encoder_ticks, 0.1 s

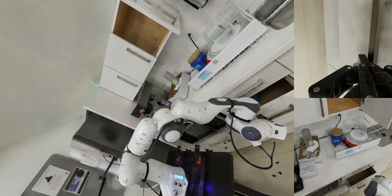R joints -50 84 7 -81 93 155 -67, 457 -354 -282, 56 16 -82, 79 22 58, 0. Camera -12 -768 574, 50 85 -16, 30 -35 -89
1478,3006,2126,1126,3105,3810,1287,0

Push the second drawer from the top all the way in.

1504,3067,2176,1218,3138,3797,1269,0
